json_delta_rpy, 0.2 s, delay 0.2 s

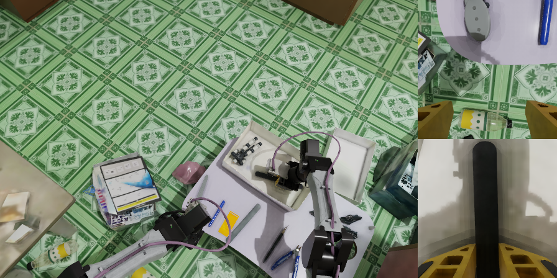R 523 -216 275, 7 38 -92, 99 -14 2, 18. L 286 83 330, 25 -2 -97, -35 -93 -8, 59. Camera 159 -15 1321, 42 7 -91, 17 -99 0

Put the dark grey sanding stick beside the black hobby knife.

{"right": {"position": {"x": 1.6, "y": 1.2, "z": 6.3}, "rotation": {"roll": -0.1, "pitch": -0.2, "yaw": 0.0}, "grip": 0.16}, "left": {"position": {"x": -5.0, "y": 28.2, "z": 6.6}, "rotation": {"roll": -0.1, "pitch": 0.1, "yaw": 0.4}, "grip": 0.64}}
